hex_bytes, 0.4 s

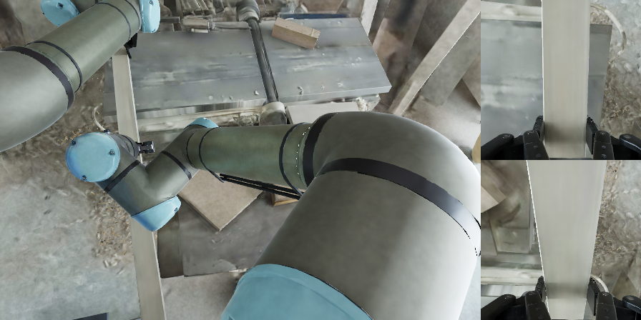R -218 684 347, -11 86 49, -97 0 -23, 48. L -302 689 677, -1 100 6, -97 0 -23, 48. Camera 799, 9 90 43, 99 -10 0

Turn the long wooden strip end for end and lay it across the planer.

7A66F278A7767FC715E7E7F78517707E580A6FEEA2
